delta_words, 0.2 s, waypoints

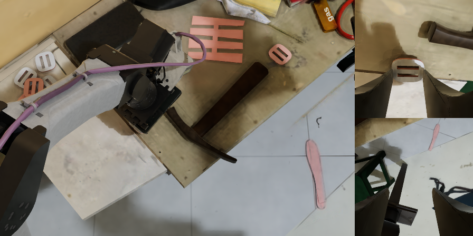R 292 622 296, -14 91 39, 95 1 32, 61. L -70 856 304, 18 97 17, 75 -2 -66, 41. Camera 882, 0 94 34, 100 0 0

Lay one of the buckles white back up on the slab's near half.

R left 57 down 38 away 3 tipaway 2 ccw 29 tipleft 1 close 1 L left 50 up 21 near 36 tipaway 3 cw 5 tipright 1 close 11
